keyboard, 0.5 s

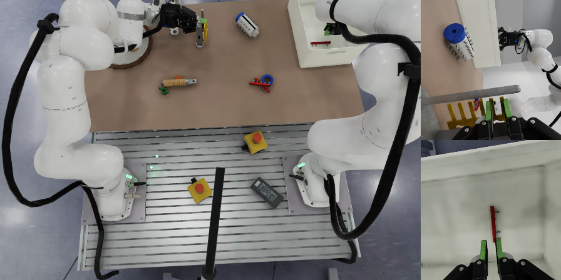R 461 991 758, 2 99 11, 4 11 -99, 16. L -36 982 786, 98 0 -20, 0 -100 1, 21. Camera 1083, -1 96 29, 100 1 0

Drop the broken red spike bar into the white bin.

R> d1 x1 L> x21
